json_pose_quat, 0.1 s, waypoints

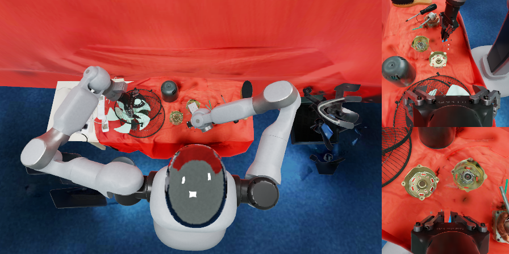R 386 20 39, 25 15 -96, 50 -87 0, 14. L 389 271 208, -4 -47 -88, -100 9 0, 100. Camera -33 10 1287, 30 1 -95, 5 -100 0
{"right": {"position": [0.386, 0.020, 0.039], "rotation": [0.040, -0.955, -0.256, -0.142], "gripper": 0.014}, "left": {"position": [0.389, 0.271, 0.208], "rotation": [0.180, 0.653, -0.716, 0.167], "gripper": 0.100}}

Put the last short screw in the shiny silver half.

{"right": {"position": [0.374, 0.022, 0.035], "rotation": [0.034, -0.964, -0.218, -0.145]}, "left": {"rotation": [0.181, 0.652, -0.717, 0.165]}}
